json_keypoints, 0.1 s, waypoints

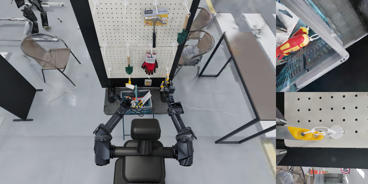R 688 -251 294, 100 3 -1, 3 -100 -1, 46. L 599 109 102, 68 -17 -71, 55 -53 65, 49. Camera -163 44 1515, 52 -1 -86, 1 -100 2
{"right": {"points": [567.7, -254.4, 295.2, 686.6, -217.7, 294.7, 688.7, -283.3, 294.3]}, "left": {"points": [517.5, 130.2, 187.3, 617.6, 91.1, 123.8, 580.1, 127.9, 79.3]}}

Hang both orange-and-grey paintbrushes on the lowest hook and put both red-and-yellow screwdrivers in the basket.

{"right": {"points": [544.8, -255.3, 299.4, 663.5, -218.0, 299.2, 666.0, -283.6, 299.0]}, "left": {"points": [492.9, 137.6, 218.2, 593.3, 98.1, 155.0, 555.1, 135.7, 109.7]}}
